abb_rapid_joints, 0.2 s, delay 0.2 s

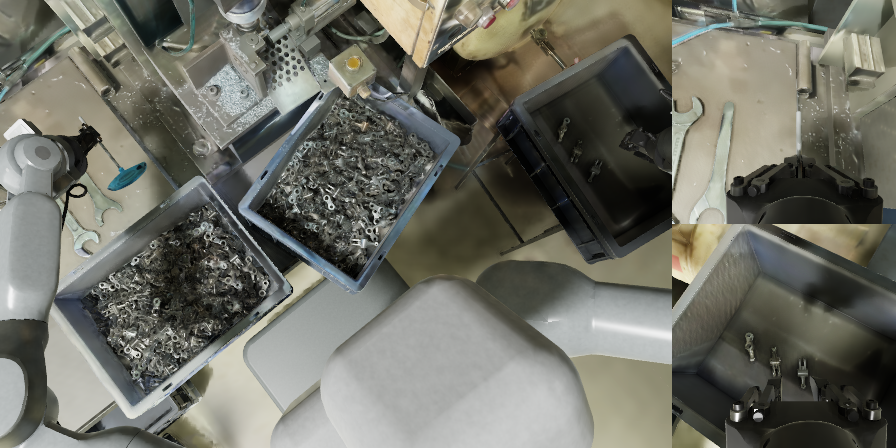R joints -10 -57 -65 110 142 -31 19, 40 -696 191, 18 -26 -95, -92 -39 -6, 34. L joints 148 61 -104 -60 -142 39 -34, 732 133 199, 45 -22 -86, 2 -97 26, 5. Camera 127 -5 1252, 15 -12 -98, -63 -78 0
T_ROB_R: MoveAbsJ [-9.9,-56.7,-65.3,110.4,142.1,-30.9,19.5], vmax, fine, tool0;
T_ROB_R: g_MoveTo 33.8;
T_ROB_L: MoveAbsJ [147.6,61.2,-103.8,-59.8,-142.1,39.1,-33.8], vmax, fine, tool0;
T_ROB_L: g_MoveTo 5.3;

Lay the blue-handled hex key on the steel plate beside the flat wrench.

T_ROB_R: g_MoveTo 34.7;
T_ROB_L: MoveAbsJ [156.7,69.9,-95.5,-40.1,-136.6,37.9,-16.3], vmax, fine, tool0;
T_ROB_L: g_MoveTo 0.0;
